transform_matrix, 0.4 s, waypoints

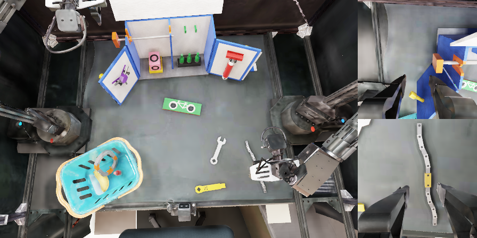R -168 -269 94, 28 4 -96, 10 -99 -1, 34. L 275 264 293, 0 -1 -100, 4 -100 1, 32. Camera -182 14 814, 25 -1 -97, -5 -100 -1
right matrix: 0.954 0.101 0.283 -0.168 0.093 -0.995 0.041 -0.269 0.286 -0.013 -0.958 0.094; gripper: 0.034
left matrix: 0.999 0.042 0.001 0.275 0.042 -0.999 -0.006 0.264 0.001 0.006 -1.000 0.293; gripper: 0.032

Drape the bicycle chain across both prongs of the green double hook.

right matrix: 0.963 0.110 0.244 -0.181 0.105 -0.994 0.034 -0.283 0.247 -0.007 -0.969 0.084; gripper: 0.035
left matrix: 0.999 0.042 0.000 0.275 0.042 -0.999 -0.007 0.265 0.000 0.007 -1.000 0.293; gripper: 0.033
